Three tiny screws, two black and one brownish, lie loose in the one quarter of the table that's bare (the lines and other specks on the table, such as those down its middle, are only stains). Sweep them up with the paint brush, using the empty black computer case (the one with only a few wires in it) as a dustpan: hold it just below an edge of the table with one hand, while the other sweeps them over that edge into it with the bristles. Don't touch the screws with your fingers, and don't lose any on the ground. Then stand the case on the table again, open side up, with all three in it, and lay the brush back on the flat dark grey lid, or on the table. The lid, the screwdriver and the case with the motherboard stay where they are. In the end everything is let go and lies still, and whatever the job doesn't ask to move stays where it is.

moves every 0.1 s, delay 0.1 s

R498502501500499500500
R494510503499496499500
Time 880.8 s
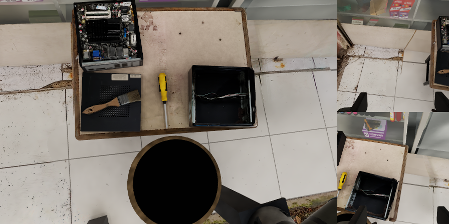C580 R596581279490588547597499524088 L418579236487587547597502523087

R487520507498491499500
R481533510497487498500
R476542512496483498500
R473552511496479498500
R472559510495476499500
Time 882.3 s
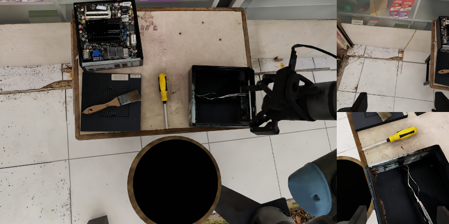C580 R569650276452587510526503596088 L418579236487587547597502523087

R495532475503482507500
R497524479503486506500
R498517484502490505500
R498510490502494503500
R499505495501497501500
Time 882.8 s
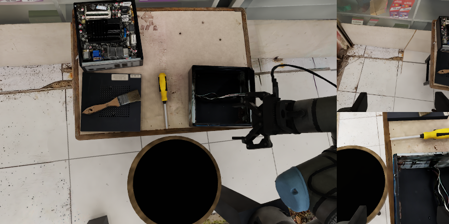C580 R567663266443582501502500600088 L418579236487587547597502523087

hold
hold
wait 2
L500504504499503500500
L500516516497510501500
L502534535494521502500
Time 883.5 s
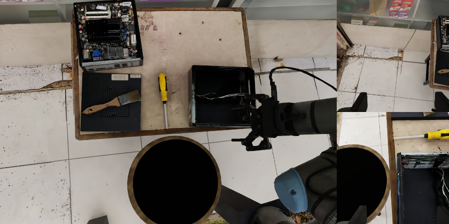C580 R567663265443582500501500600088 L418580238489588547598503519087

L508554552491531503500
L521573565489540504500
L538591571488546504500
L558605570488551505500
L574614561488552505500
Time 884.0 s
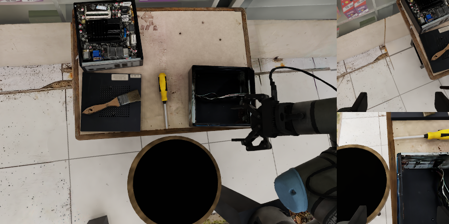C580 R567663265443582501501500600088 L428609263506594534593507465087

L586615545489551505500
L588610529490547504500
L582597513492541504500
L566577503494532503500
L542549498496520502500
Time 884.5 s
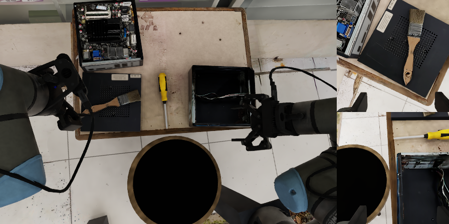C580 R567663265443582501501500600088 L467661278516598508540501408087

L518521498498509501500
L504505499
hold
hold
hold
R500504500500500500460 L499504500500500500460
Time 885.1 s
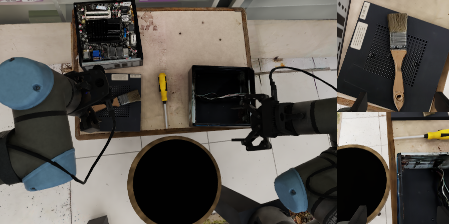C580 R567663265443582501501500600088 L472666278516599505533500406087

R500508500500500500460 L499508500500500500460
R500511500499500500460 L499511500500499500460
R500511499499500500460 L499511500500499500466
R500510499500500500470 L499510499500499500481
R500509499500500500480 L499509499500500500492
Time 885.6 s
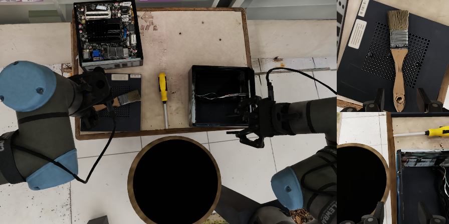C580 R567667265443582500500500600037 L472670278516599506533500406039

R500508500500500500490 L499507499
R500507500 L499507500
R500506499 L499506500
R501506499 L499506500
R500506499 L499505499
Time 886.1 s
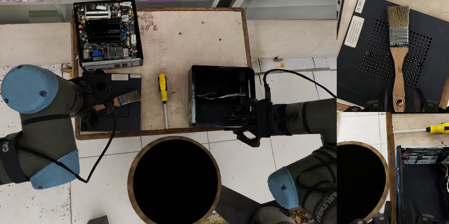C580 R567669266443582501500499600027 L472672277516599506533500406039

R500505499 L499505499
R500505499 L499505500
R500504499 L499504500
R500504499 L499504500
R500504499 L499503500
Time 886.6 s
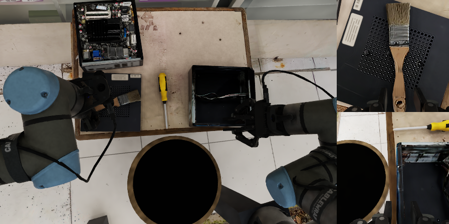C580 R567671265443582501500499600027 L471674277516599506533500406039

R501504499 L499504500
R500504499 L499503500
R500503499 L499504499
R500504499 L499503500
R501504499 L500504500
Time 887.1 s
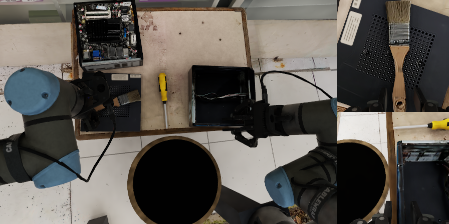C580 R567672265443582501500499600027 L471676277516599506533500406039

R501504499 L500503500
R500503500 L500503500
R500503500 L499503499
R500503499 L499503500
R500502499
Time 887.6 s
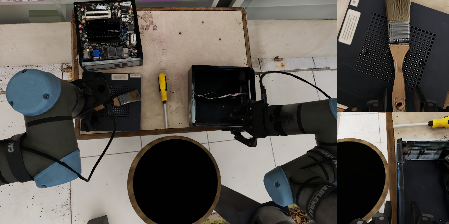C580 R567674266443582501500499600027 L471677277516599506533500406039

hold
hold
hold
R501501500499500500473 L500500500500500500461
R501501500500500500473 L500500500500500500461
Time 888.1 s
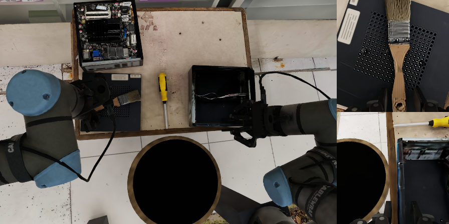C580 R567674265443582500500500600027 L471677277516599505533500406039

R500500500500500500473 L500500500500500500461
R500500500500500500488 L500500500500500500476
R500500500500500500494 L500500500500500500478
R500500500500500500494 L500500500500500500478
R500500500500500500494 L500500500500500500478
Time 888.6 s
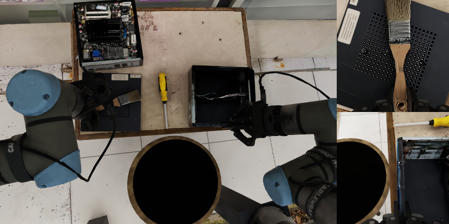C580 R567674265443582500500500600007 L471677277516599506533500406022

hold
hold
hold
hold
R500494500 L500494500
R500489500 L500488500
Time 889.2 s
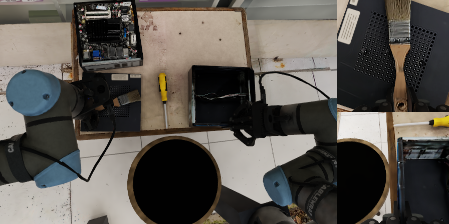C580 R567674265443582500500500600007 L471677277516599505533500406022

R500484501 L500482500
R500489501 L500488500
R500488501 L500488500
R500487501 L500487500
R499484501 L500483501
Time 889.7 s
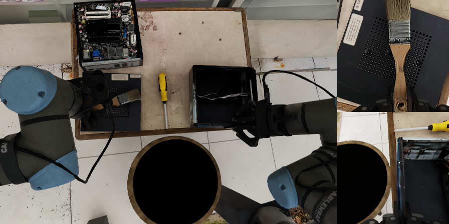C580 R567669265443582499500501600007 L471671277516599505533500406022

R499490502 L500490501
R499495501 L500496500
R499499501
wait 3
R501499506
R507498519501499499494
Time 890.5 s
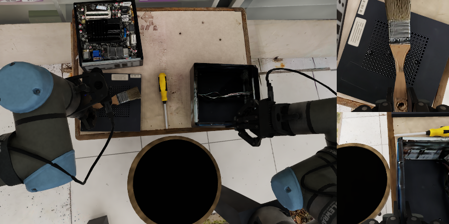C580 R567666265443582500500500600007 L471669277516599505533500406022

R516497539
R528497557500498498494
R541497570500498498494
R554498576500497498494
R568499576
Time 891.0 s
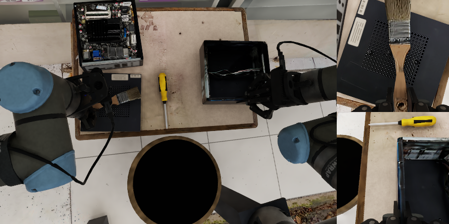C580 R581665290445584499497500600007 L471668277516599505533500406022

R578501571499498500494
R584501562499498501494
R583503551499497502494
R576503537500498503494
R562503525
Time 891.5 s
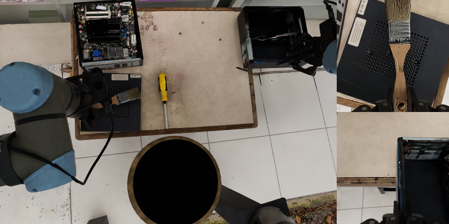C580 R617666317444583496493501600007 L471668277516599505533500406022

R540502514
R518501506
R504501501
hold
hold
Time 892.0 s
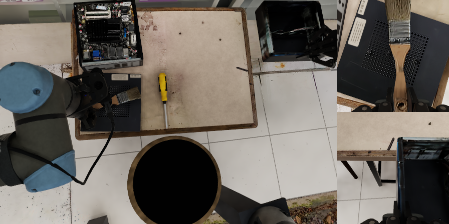C580 R627666320443582496493500600007 L471668277516599505533500406022

hold
R501510501
R501536503
R501567504
R500586501
R499583497
R499560495
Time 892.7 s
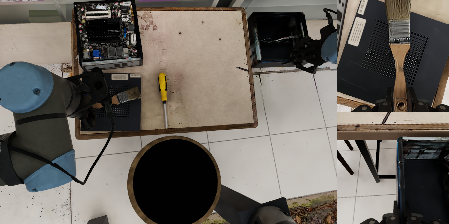C580 R627693321443582496493500600007 L471668277516599505533500406022

R499529497
R500507499
hold
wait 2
R488500500
R465500498
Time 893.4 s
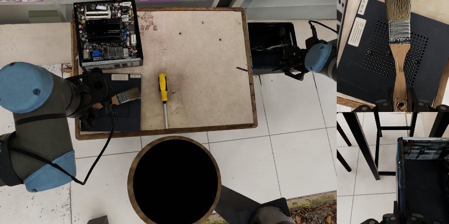C580 R627700320443582496494501600007 L471668277516599505533500406022

R455499497
R470498498
R491499500
hold
hold
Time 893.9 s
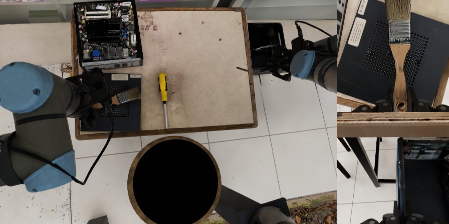C580 R615701319443582496493501600007 L471668277516599506534500406022

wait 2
L502499501500498499490
L509499504499495496490
L520497509498490492490
L530496514496486489490
L539494516493482486490
L545492518491479484490
L550490519488476482490
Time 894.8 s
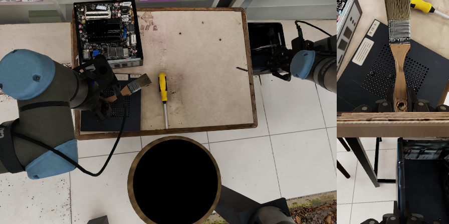C580 R615701319443582496493500600007 L482666282530595504550488414022

L553487520486475481490
L555485520484474481490
L554483519483475482490
L551482517481476483490
L546481516481479484490
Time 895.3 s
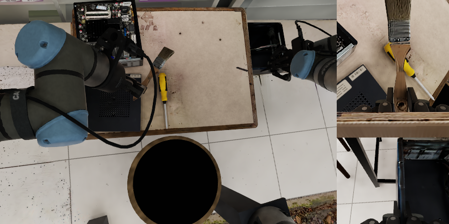C580 R615700319443582496493500600007 L506660290555584500570454446022

L541482514482481486490
L534485512484485489490
L525489508487489491490
L516493505492493495490
L507498502496497498490
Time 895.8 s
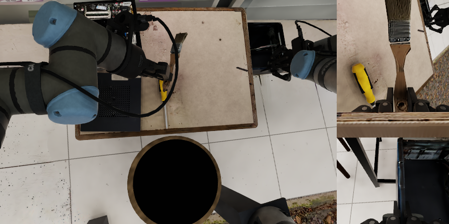C580 R615700319443582496493500600007 L522652296571571496569430480022

L502500501
hold
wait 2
L501500501499499499490
L501500504497497499490
L503498509494494499490
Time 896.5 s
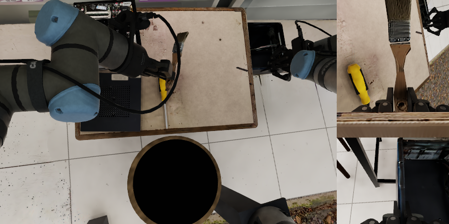C580 R615700319443582496493500600007 L523652296571570496569429483022

L503497514491492499490
L505496517489489498490
L506496520486487498490
L508495523483485498490
L508494527480483497490
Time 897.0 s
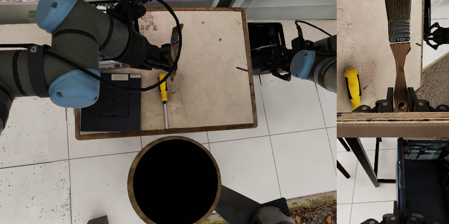C580 R615700319443582496493500600007 L525650305573568496568427508022

L509494528479482497490
L509495529478481497490
L510495530476481497490
L510496530475480497490
L511496530474481497490
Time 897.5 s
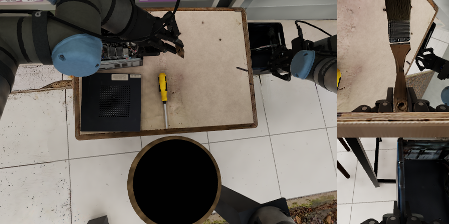C580 R615700319443582496493500600007 L529648318578563495556435552022

L511496528474481498490
L510496528474482497490
L510497526475482498490
L510498525476484497490
L510498522477485498490
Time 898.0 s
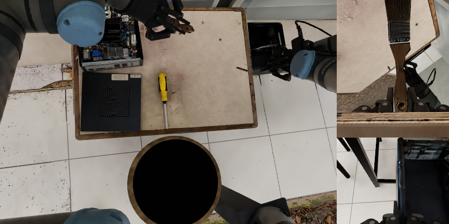C580 R615700319443582496493500600007 L534646330581558494534462586022

L508498520478486498490
L508499517480488499490
L507499514483490499490
L506500511487492499490
L504499508490494499490
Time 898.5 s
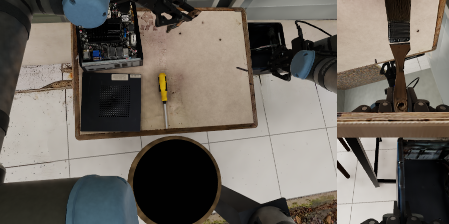C580 R615700319443582496493500600007 L536645338584554492517487598022

L503500505494496499490
L502500502497499499490
hold
hold
hold
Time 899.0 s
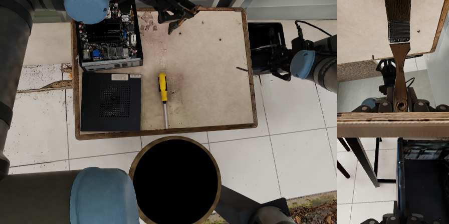C580 R615700319443582496493500600007 L537645339585553492513494599022

hold
L502506500
L503511500
L506513500
L508511500
L510508499
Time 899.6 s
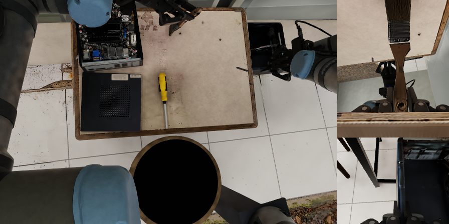C580 R615700319443582496493500600007 L539648339585553492513494599022

L510506499
L512503499
L514502499
L516501498
L516501498
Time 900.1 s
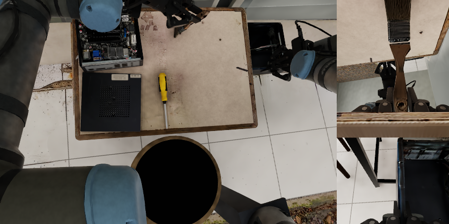C580 R615700319443582496493500600007 L545650339585553492513494599022

L516501498
L516501498
L516501498
L516500498
L516500498
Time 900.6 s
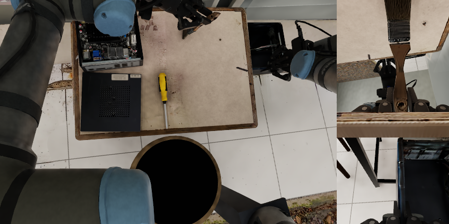C580 R615700319443582496493500600007 L551650338585553492513494599021

L516500498
L516501499
L516500499
L516500499
L516500498
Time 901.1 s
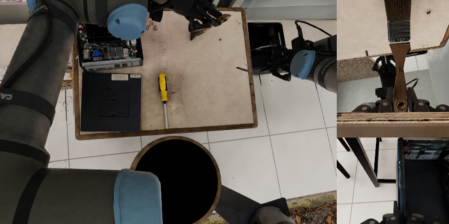C580 R615700319443582496493500600007 L559650337585553492513494599021

L516500499
L516500499
L516500499
L516500498
L516500499
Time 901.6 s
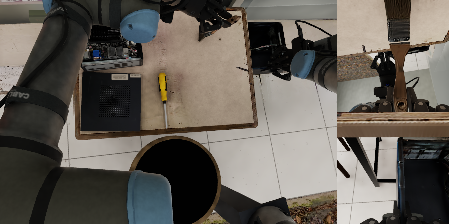C580 R615700319443582496493500600007 L565650337585553492513494599021

L516500499
L516500499
L516500498
L516500499
L516500499
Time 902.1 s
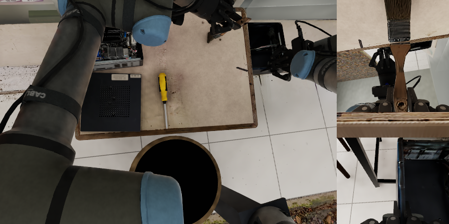C580 R615700319443582496493500600007 L573650336585553492513494599021

L516499499
L516500498
L516500499
L516500499
L516500499
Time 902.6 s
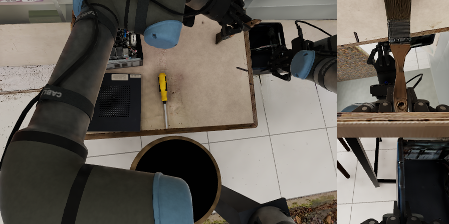C580 R615700319443582496493500600007 L581650335585553492513494599021

L516500498
L516501499
L516500499
L516500499
L516500498
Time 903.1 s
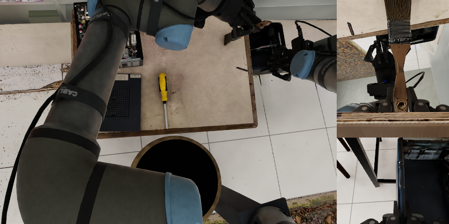C580 R615700319443582496493500600007 L588650334585553492513494599021

L516500499
L516500499
L516500499
L516501498
L516501499
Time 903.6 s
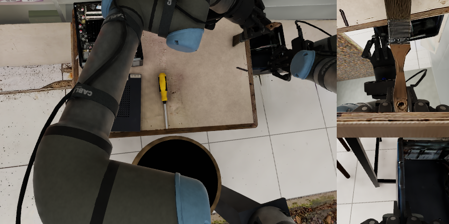C580 R615700319443582496493500600007 L595650334585553492513494599021

L516500499
L516500499
L516500498
L516500499
L515500499
